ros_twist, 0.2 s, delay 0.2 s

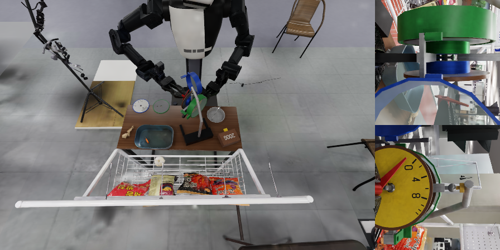R 385 -88 238, 72 70 -1, 70 -72 1, 17. L 387 21 168, 69 -71 -14, -72 -70 0, 11. Camera 955 -73 953, -46 1 -89, 3 100 0

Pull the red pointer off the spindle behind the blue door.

right_twist: {linear: {x: -0.009, y: -0.093, z: -0.085}, angular: {x: -0.90, y: 0.00, z: 0.63}}
right_gripper: {position: 0.000}
left_twist: {linear: {x: 0.000, y: 0.000, z: 0.000}, angular: {x: 0.00, y: 0.00, z: 0.00}}
left_gripper: {position: 0.000}
